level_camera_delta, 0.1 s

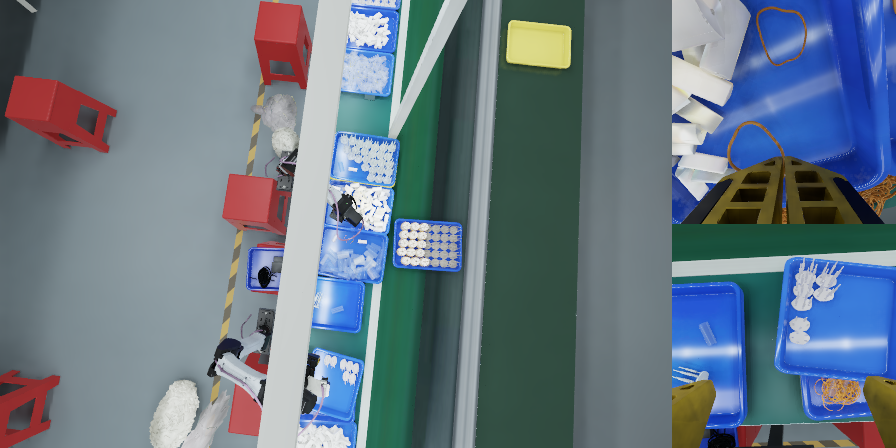R -77 1148 -437, 48 87 -6, -13 0 -99, 94. L 17 1387 211, -4 100 3, -48 1 -88, 1. Camera 1453, 0 99 11, 100 0 0

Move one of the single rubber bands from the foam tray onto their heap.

L501486500499500498499
